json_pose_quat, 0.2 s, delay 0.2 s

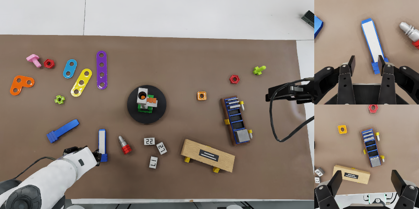R 544 -358 333, 0 1 -100, -8 -100 -1, 88. L 371 274 76, 19 0 -98, -27 -96 -5, 48. Camera 459 9 765, 16 -2 -99, 0 -100 2
{"right": {"position": [0.544, -0.358, 0.333], "rotation": [0.004, -0.999, 0.041, 0.002], "gripper": 0.088}, "left": {"position": [0.371, 0.274, 0.076], "rotation": [0.012, -0.986, 0.140, -0.094], "gripper": 0.048}}

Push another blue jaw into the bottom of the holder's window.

{"left": {"position": [0.322, 0.246, 0.060], "rotation": [0.020, -0.985, -0.016, -0.170]}}
